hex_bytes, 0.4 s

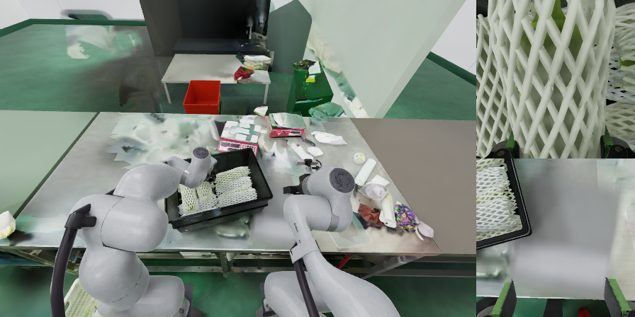R 272 709 449, -3 89 46, 100 1 4, 88. L -183 928 628, -11 98 19, 96 5 26, 69. Camera 1099, 2 74 67, 100 -2 0

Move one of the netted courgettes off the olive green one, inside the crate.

8008008008008008000007F780280A800800800AB2
